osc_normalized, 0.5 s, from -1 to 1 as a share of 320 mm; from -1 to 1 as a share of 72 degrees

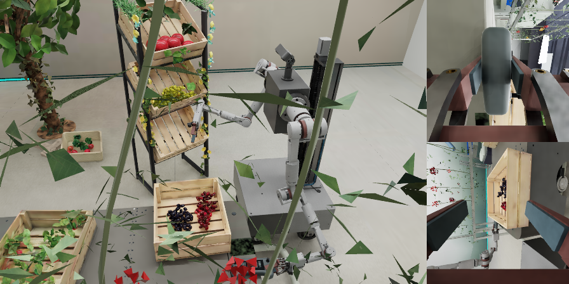R 540 -85 279, 25 91 -33, 0 -34 -94, 77. L 224 714 17, 98 18 -1, 1 0 100, 33. Camera 582 1624 1419, -8 -82 -56, -99 10 0

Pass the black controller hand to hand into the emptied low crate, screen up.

[0.000, 0.000, 0.000, 0.000, 0.000, 0.000, -0.99, 0.017, -0.034, 0.261, 0.003, 0.004, -0.021, 1.00]
